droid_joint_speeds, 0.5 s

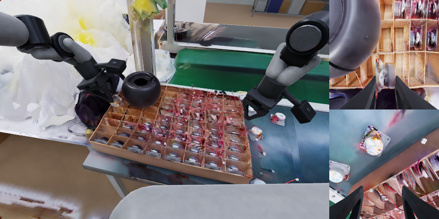R joints -92 59 -91 -107 -92 -62 2, 396 -206 95, 8 5 -100, -64 77 -2, 49. L joints -101 50 -112 -74 43 -20 -64, 455 230 112, -9 -39 -92, -97 24 0, 22. Torso joints 480. Base. Camera 62 60 459, 70 0 -72, -1 -100 -1

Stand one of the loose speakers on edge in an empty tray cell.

[0.04, 0.04, -0.03, 0.06, -0.12, -0.10, 0.12, 0.44, 0.00, 0.00, 0.00, 0.00, 0.00, 0.00, 0.00, 0.89, 0.000, 0.000, 0.000, 0.000]
